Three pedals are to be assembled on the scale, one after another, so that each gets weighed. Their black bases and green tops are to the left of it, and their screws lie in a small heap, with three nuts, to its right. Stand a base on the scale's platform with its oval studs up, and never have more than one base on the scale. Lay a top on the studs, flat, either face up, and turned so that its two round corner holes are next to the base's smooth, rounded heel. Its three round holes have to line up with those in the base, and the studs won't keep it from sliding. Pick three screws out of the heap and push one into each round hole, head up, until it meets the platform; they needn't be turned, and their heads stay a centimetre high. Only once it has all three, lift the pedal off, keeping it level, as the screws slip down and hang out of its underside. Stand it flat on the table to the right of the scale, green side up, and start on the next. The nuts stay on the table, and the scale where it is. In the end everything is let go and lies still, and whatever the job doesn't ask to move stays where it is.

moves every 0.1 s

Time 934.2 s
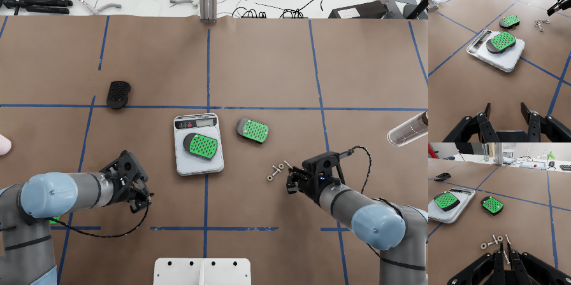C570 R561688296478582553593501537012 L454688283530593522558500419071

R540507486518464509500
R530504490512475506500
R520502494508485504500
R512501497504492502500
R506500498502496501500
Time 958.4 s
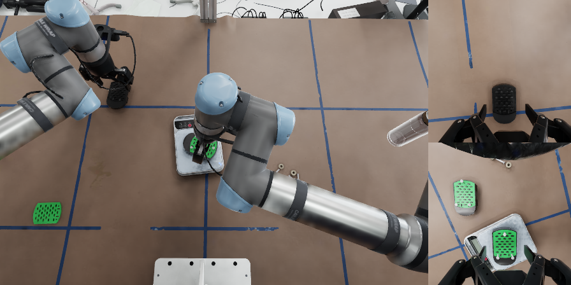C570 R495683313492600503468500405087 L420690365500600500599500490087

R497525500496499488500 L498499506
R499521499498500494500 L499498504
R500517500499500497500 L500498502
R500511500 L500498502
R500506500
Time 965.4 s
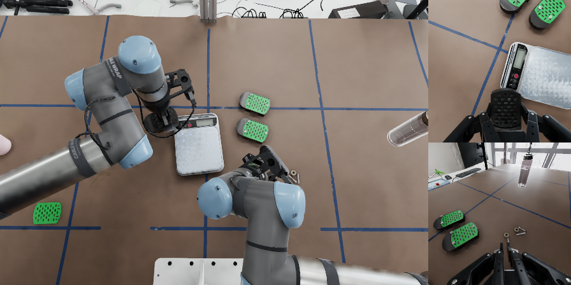C570 R545687295554574540559500420012 L467687333500600500532500405066

R502500477504488493500 L592495433500564500490
R502500488502494496500 L583497440500558500490
R502500494501497498500 L574499446500551500490
R502500498 L556501459500538500490
L540503470500527500490
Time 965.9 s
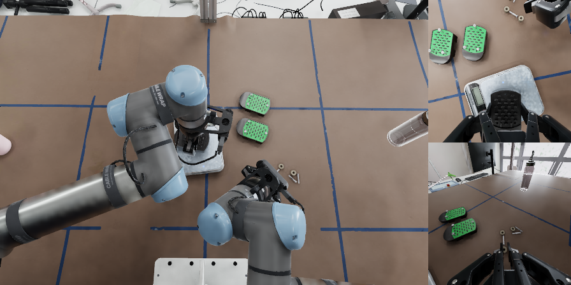C570 R545688291554571546565500424012 L490686316500600500476500403066

L524503481500517500490
L514502489500510500490
L508502493500505500490
L504501496
L503501497
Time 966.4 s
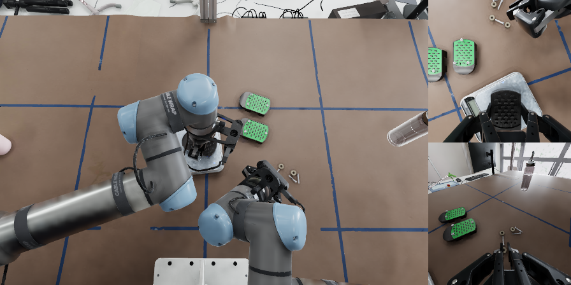C570 R546688291554571546566500425012 L495687313500600500466500406066

L502501498
L501501498
hold
hold
hold
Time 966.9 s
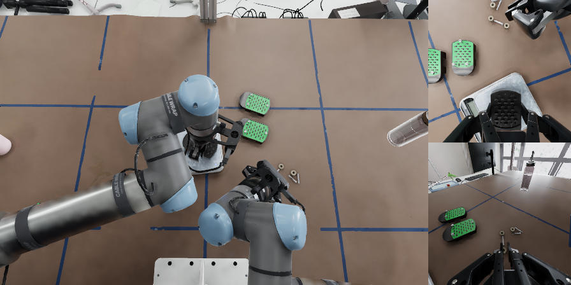C570 R546687291554571546566500424012 L495687312500600500465500406066

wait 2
L500501501
L500503501
L500506501
L500508500
L500509500
L500509500
L500507500500500500514
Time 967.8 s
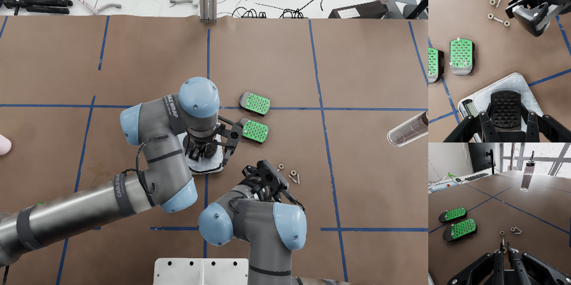C570 R546687291554571546566500424012 L495689312500600500465500406066

L500505500500500500512
L500501500500500500513
L500498500500500500513
L495490498500503500511
L490484495500507500500
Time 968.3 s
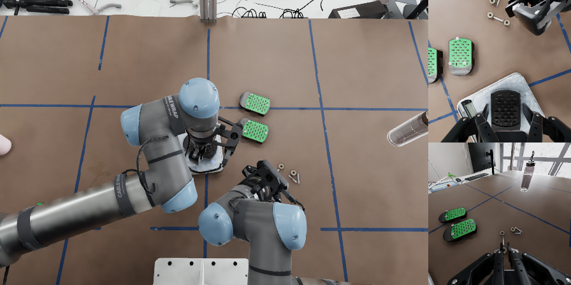C570 R546687291554571546566500424012 L495689312500600500464500407078

L472482488500519500500
L454483482500530500500
R502500500499505501500 L432490473500545500500
R504500501498511503500 L415496466500556500500
R510501503496527507500 L403501461500564500500
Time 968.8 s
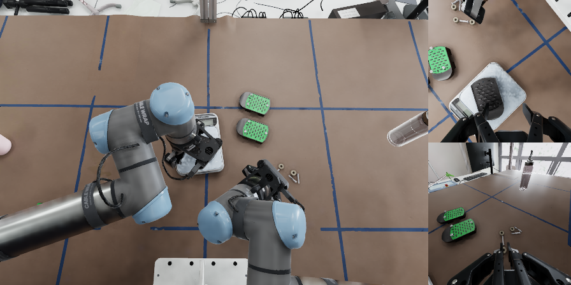C570 R546688291555572544563500422012 L480686306500600500434500425078

R516502505494541511500 L397505458500569500500
R522503507494558516500 L395507455500572500500
R526504509494571520500 L394507454500573500500
R528504510497579523500 L393507453500573500500
R527504511500584525500 L392507453500573500500
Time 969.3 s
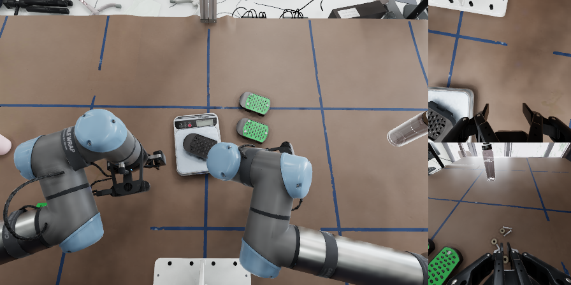C570 R553689293556583505507501400012 L449688293500600500401500489078

R527503513505586526500 L392507454500573500500
R528503514509588525500 L392507454500573500500
R528502515513588522500 L393507454500574500500
R528501515515589518500 L393507454500574500500
R527501514514584513500 L393508454500574500500
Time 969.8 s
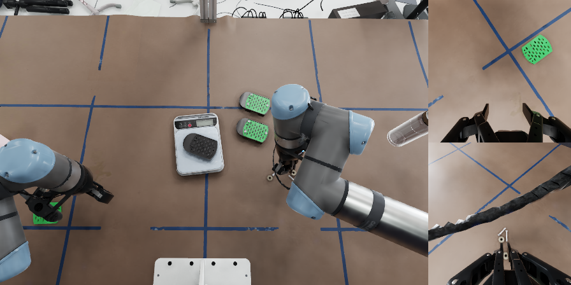C570 R561691297526594478431502428012 L419691281500600500417500556078

R526501514512579509500 L393508454500573500500
R522500511508564506500 L399507456500569500500
R518500508505550503500 L405506459500565500500
R512499505503533502500 L423504467500552500500
R507499503502519501500 L440503474500540500500
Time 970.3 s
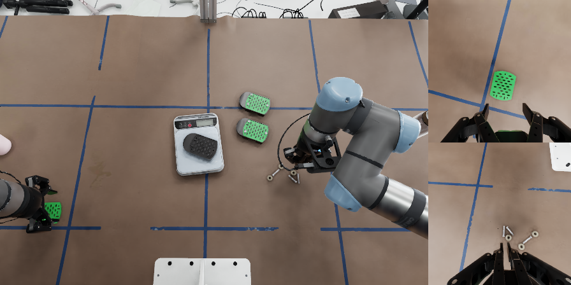C570 R567692300503598478401501490012 L389693268500600500475500597078

R504499502501510501500 L461501483500526500500
R502499501501505500500 L476501490500516500500
L487501495500508500500
L493500497500504500500
L496500499
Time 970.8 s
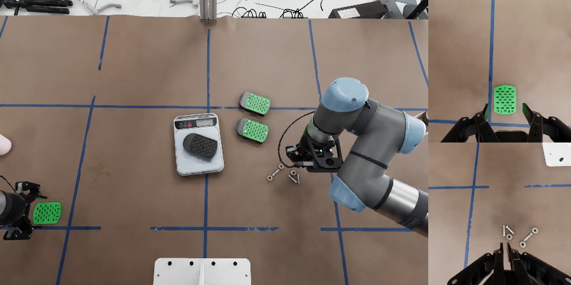C570 R568692300501598479400500499012 L380694264500600500497500600078

L497500499
L498500499
hold
hold
hold
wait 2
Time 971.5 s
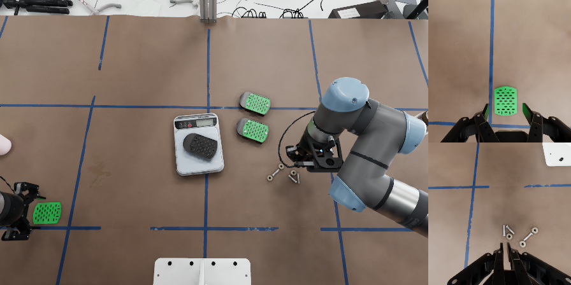C570 R568691300501598480400500499012 L379694264500600500498500600078

R500501496 L501504501500500500489
R499501491 L501509501500500500489
R499504478 L501516502500500500489
R499507466 L502521502
R499511458 L502520502
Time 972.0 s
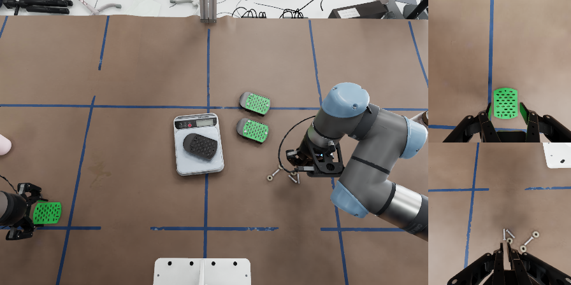C570 R569692298501598480400501499012 L379696264500600500497500600067

R499513453 L502517502
R499515460 L502512501
R499516468 L502507501
R499514480 L502504501
R499512490 L502502501
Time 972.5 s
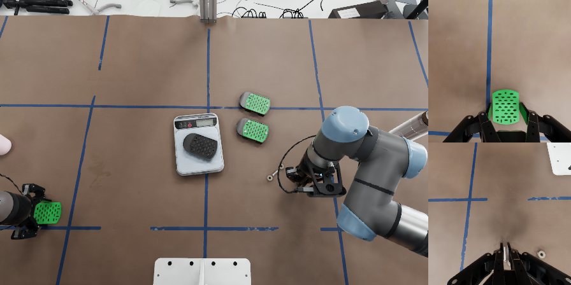C570 R568696286501598480400501499012 L379700264500600500497500600067

R499509497
R500507502
R500504503
R500502503
R500501503
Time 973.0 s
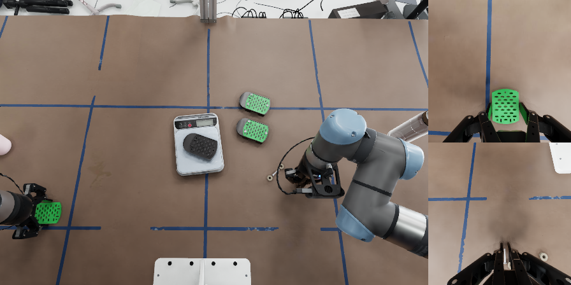C570 R568698286501598480400501499012 L379701264500600500497500600067

R500501502
hold
hold
hold
hold
hold
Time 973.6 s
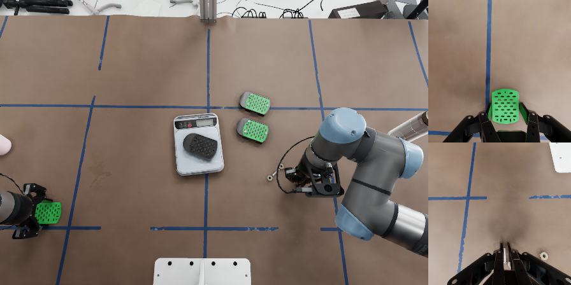C570 R568698286501598480400501499012 L379701264500600500497500600067

R500500500500500500487 L499500500500500500494
R500500499500500500487 L499500500500500500494
R500499500500500500487 L499500500500500500494
hold
R500495500499500500493 L499500500500500500490
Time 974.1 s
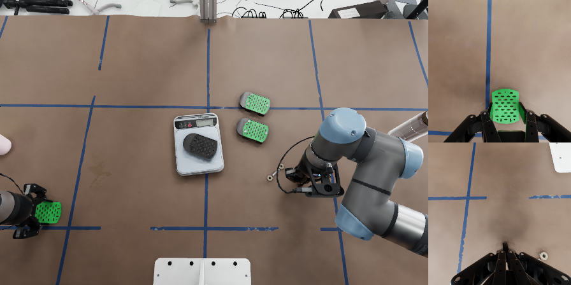C570 R568698286501598479400500499002 L379700264500600500498500600061

R501491500 L499500500500500500492
R503487501500492500500 L499498500500500500492
R505485501500484500500 L500497500500500500492
R511487503500466500498 L502489501500498500493
R517490504500451500498 L504481501500497500493
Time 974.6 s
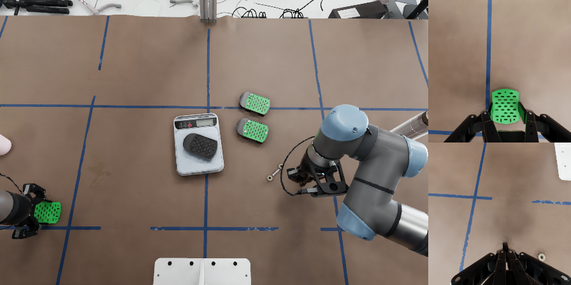C570 R570695287503598479401500486002 L379699264500600500497500600060

R521495505500437500498 L516474507500487500493
R524498506500428500498 L528469513500477500490
R522503505500432500498 L549471523500459500490
R519506504499440500498 L568474531500444500490
R514510502499457500498 L582478538500431500490
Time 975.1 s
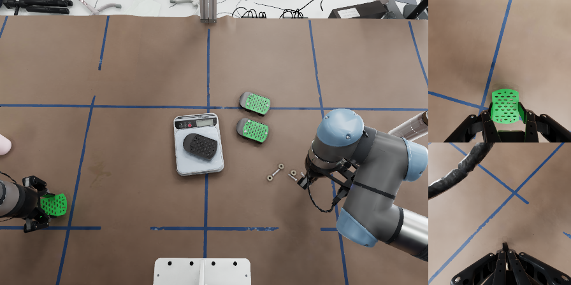C570 R576695288515598486431500428002 L389692269500600500467500594060

R509512501499471500498 L592481543500423500490
R505511500500484500514 L598483545500419500490
R503511500500491500511 L601484547500417500490
R502507500500496499511 L601485547500416500490
R501504500500498499511 L602485547500415500490
